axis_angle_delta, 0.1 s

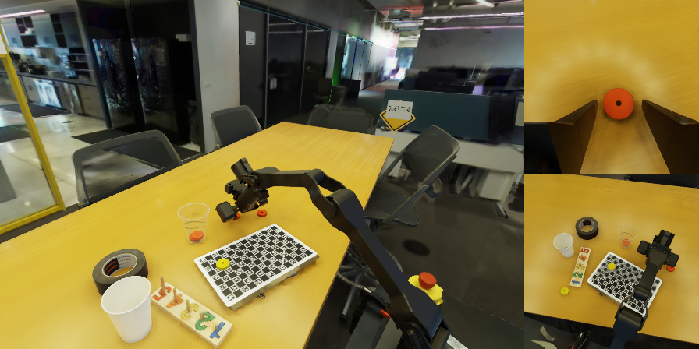R 617 -66 19, 58 -6 -81, -11 -99 0, 53. Camera 36 457 542, 60 -68 -42, -74 -67 3

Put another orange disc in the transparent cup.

position: 0.2 0.0 -0.3; rotation: -0.24 -0.86 -0.45 0.1; gripper: 2.2
